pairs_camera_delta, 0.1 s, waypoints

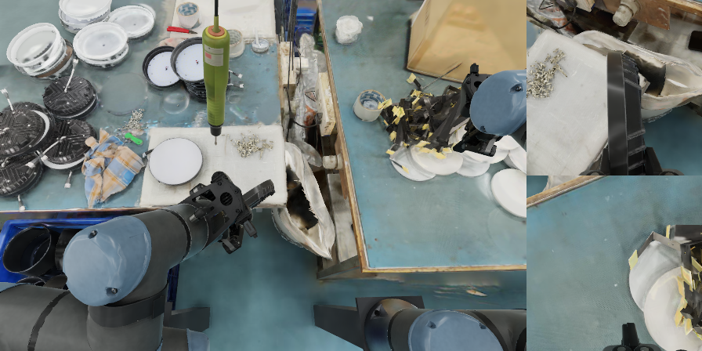R 447 -63 606, -1 42 91, 32 -86 40, 0. L -61 73 550, 30 -3 95, 56 81 -15, 28. Camera 718, 1 -41 -91

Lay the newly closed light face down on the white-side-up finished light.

R: position x=+1 y=+0 z=-1 rotation rx=+0.1 ry=-0.6 rz=-0.1 grip=+1 | L: position x=-95 y=-14 z=-7 rotation rx=-11.9 ry=+0.9 rz=-21.3 grip=-28
